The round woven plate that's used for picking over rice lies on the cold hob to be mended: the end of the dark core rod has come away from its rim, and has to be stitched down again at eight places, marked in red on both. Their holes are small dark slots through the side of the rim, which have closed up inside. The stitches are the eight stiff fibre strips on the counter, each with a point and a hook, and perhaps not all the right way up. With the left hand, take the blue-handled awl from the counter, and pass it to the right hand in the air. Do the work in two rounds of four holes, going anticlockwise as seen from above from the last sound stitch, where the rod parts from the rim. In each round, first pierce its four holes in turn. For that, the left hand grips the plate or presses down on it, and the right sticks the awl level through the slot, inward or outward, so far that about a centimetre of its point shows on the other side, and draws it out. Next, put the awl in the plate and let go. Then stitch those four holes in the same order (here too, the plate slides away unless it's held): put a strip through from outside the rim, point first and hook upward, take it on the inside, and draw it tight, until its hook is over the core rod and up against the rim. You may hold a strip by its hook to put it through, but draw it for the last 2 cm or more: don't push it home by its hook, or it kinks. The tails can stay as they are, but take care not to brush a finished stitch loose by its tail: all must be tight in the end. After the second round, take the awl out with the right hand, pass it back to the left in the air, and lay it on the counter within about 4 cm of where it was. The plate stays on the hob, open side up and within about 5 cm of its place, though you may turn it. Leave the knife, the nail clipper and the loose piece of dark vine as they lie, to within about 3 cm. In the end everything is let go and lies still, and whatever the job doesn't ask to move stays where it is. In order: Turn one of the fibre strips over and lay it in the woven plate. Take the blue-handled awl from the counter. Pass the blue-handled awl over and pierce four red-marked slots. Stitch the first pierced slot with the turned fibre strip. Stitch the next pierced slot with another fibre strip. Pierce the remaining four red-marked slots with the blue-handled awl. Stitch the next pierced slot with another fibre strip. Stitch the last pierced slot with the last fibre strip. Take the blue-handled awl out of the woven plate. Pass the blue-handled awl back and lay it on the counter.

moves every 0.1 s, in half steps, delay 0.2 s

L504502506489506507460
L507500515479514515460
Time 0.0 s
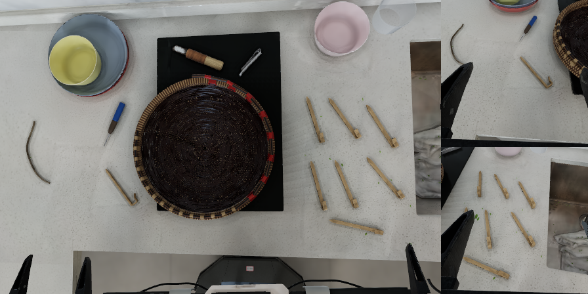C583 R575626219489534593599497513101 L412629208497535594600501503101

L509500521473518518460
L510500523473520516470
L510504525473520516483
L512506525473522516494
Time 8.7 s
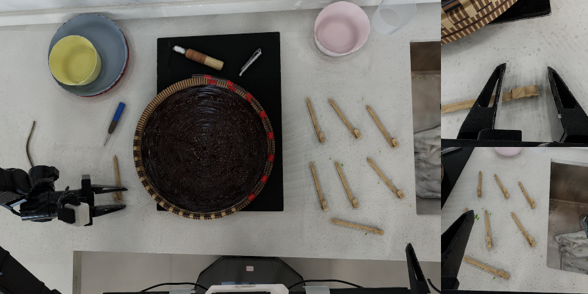C583 R575626219489534593599497513101 L425673231587549506496520402036

L496496506
L496496506
L492482505496486504500
L488466503487472507500
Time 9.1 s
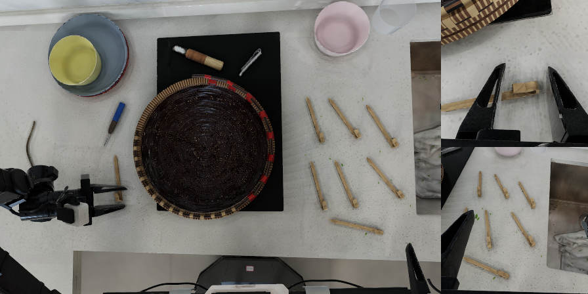C583 R575626219489534593599497513101 L424673231587550506496520402037

L488462499487468509495
L492466497487468509495
L496480496487466509495
L500490496487466509495
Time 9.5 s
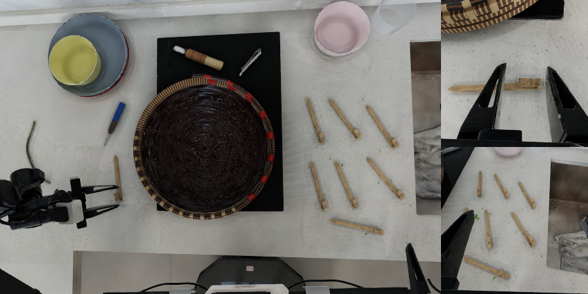C583 R575626219489534593599497513101 L422667232581556518516510402033

L502496494487468509495
L504498494487468509500
L504498494487468509500
L507498492487470509500
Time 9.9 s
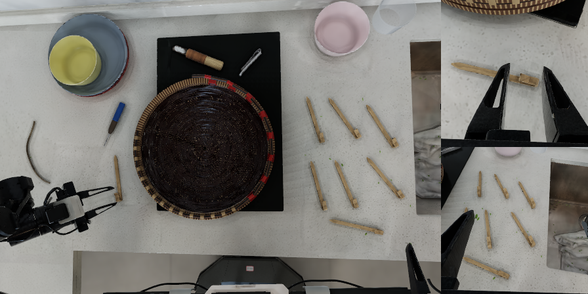C583 R575626219489534593599497513101 L420666233568565533544500410027

L507498492485470509500
L507498492485470509500
L508498495487470507500
L508498495487470507500
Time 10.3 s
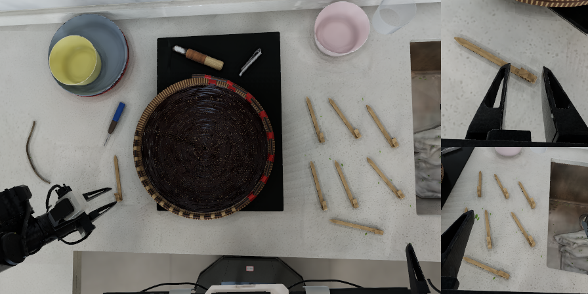C583 R575626219489534593599497513101 L420667232555573540565493424027

L509498493485470507500
L506496494485470507500
L506496494485470509500
L508498497485470509500
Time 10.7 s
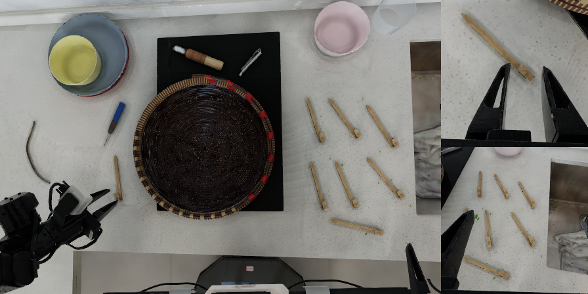C583 R575626219489534593599497513101 L419667232541580543580490441027

L510496497487472507500
L508498495485472507500
L506498494485472507500
L508498497485472507500
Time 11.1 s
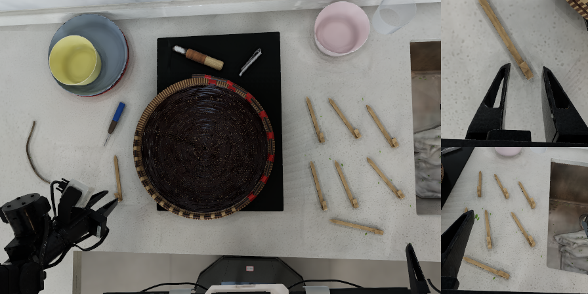C583 R575626219489534593599497513101 L419667231525587542593491464027

L508496501485470507500
L508496501485470507500
L508496501485472507500
L508496501485472507500
